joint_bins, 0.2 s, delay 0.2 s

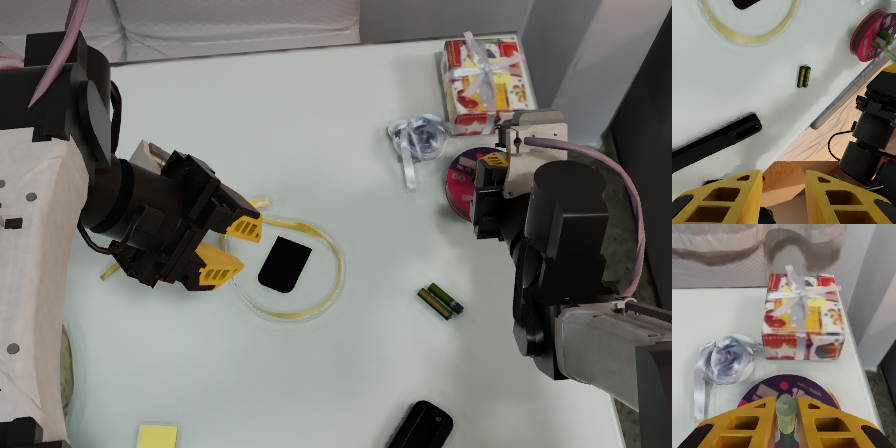R joints -1 104 43 38 -1 -1, 475 -182 96, 92 0 -39, 0 -100 0, 9. L joints 2 107 101 -84 38 -37, 352 88 199, 2 -61 -79, 62 -61 49, 22. Camera 60 32 786, 46 -4 -89, -9 -100 0

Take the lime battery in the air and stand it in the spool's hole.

129 132 128 128 129 128 7 128 128 128 128 128 128 58
